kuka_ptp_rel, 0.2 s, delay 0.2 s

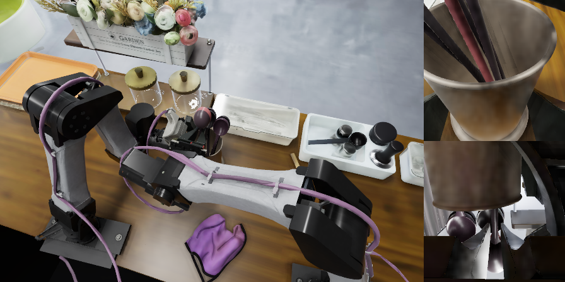R joints 77 117 89 -47 59 -104, 252 71 167, 86 -6 -50, 9 100 4, 12. L joints -19 116 26 78 71 12, 253 59 52, 0 -100 -6, -100 0 -1, 84. Camera -74 -32 694, 51 11 -85, 22 -98 0

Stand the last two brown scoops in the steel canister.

R: PTP_REL {A1 -0.02, A2 -0.11, A3 0.13, A4 -0.09, A5 -0.04, A6 0.00}
R: GRIP(0.0)
L: GRIP(66.5)
